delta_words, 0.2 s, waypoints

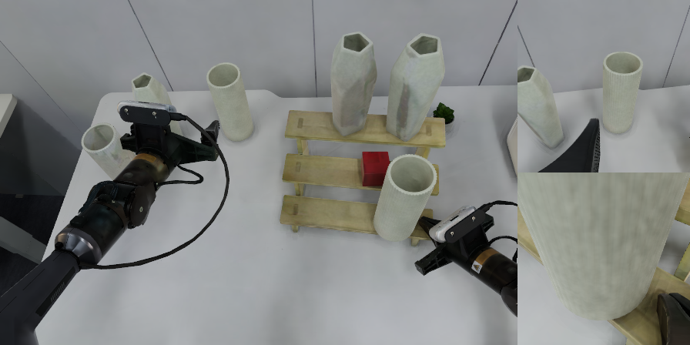R 215 796 323, -45 49 75, 85 -2 53, 0. L -211 570 440, 21 42 88, 97 0 -23, 97. Camera 862, -12 86 50, 99 14 0

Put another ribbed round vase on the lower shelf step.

R right 7 down 25 near 14 tipnear 6 cw 1 tipright 2 L left 37 down 22 near 3 tipnear 2 ccw 4 open 1
